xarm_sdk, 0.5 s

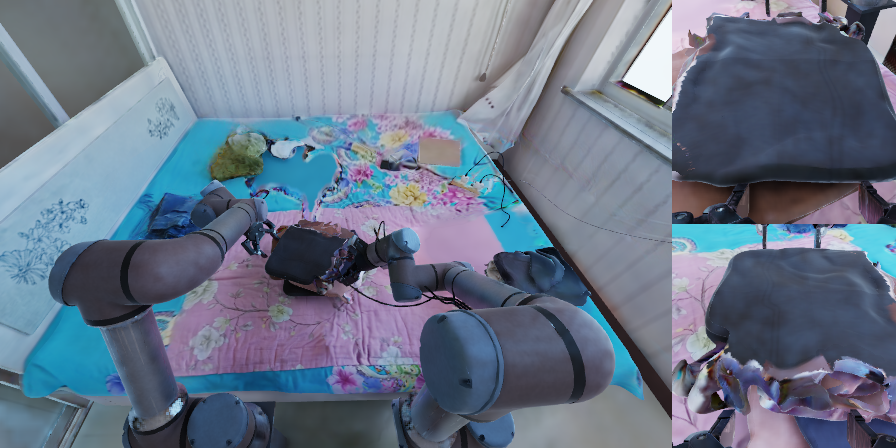R 448 7 159, 23 57 -79, 93 -37 0, 88. L 560 275 149, -24 -57 -79, -93 38 1, 88. Camera -113 25 985, 69 0 -72, -2 -100 -2
right.set_servo_cartesian([448.0, 7.0, 158.6, -180.0, -38.1, 68.0])
right.set_gripper_position(850)
left.set_servo_cartesian([560.3, 275.4, 148.5, 179.6, -38.2, -111.8])
left.set_gripper_position(850)

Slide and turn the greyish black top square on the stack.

right.set_servo_cartesian([451.4, 13.1, 161.0, -180.1, -38.2, 68.1])
left.set_servo_cartesian([557.5, 268.3, 150.8, 179.7, -38.2, -112.0])
